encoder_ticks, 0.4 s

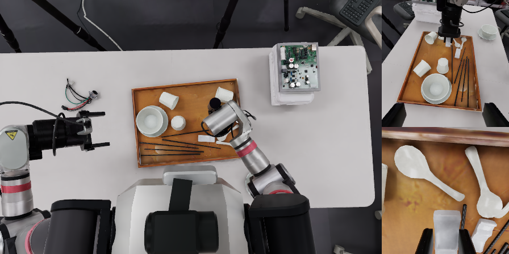R joints -22 -17 26 -98 -14 92 27, 258 -131 62, 1 -1 -100, -99 -12 -1, 28. L joints 5 46 24 -112 -74 -89 -14, 226 262 300, 10 -81 -57, -98 -17 7, 88. Camera 187 -27 1106, 5 0 -100, -2 -100 0
1792,1853,2348,939,1893,3093,2354,28,2100,2576,2318,772,1210,1037,1893,88

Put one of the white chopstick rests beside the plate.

1972,1716,2270,744,1818,3088,2317,17,2100,2576,2318,772,1210,1037,1893,88
